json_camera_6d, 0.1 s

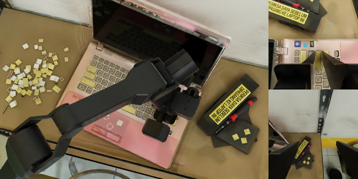R 354 34 630, 18 -50 85, 97 24 -6, 85. L 111 63 850, 40 41 82, -42 88 -23, 12. Camera 877, 0 -28 -96
{"right": {"position": [0.354, 0.034, 0.630], "rotation": [0.176, -0.829, -0.530, 0.968, 0.243, -0.059], "gripper": 0.085}, "left": {"position": [0.111, 0.063, 0.850], "rotation": [0.813, 0.258, -0.523, -0.424, 0.877, -0.227], "gripper": 0.012}}

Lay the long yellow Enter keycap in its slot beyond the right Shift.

{"right": {"position": [0.354, 0.034, 0.630], "rotation": [0.177, -0.829, -0.531, 0.968, 0.243, -0.058], "gripper": 0.085}, "left": {"position": [0.110, 0.065, 0.854], "rotation": [0.812, 0.262, -0.522, -0.428, 0.875, -0.226], "gripper": 0.008}}
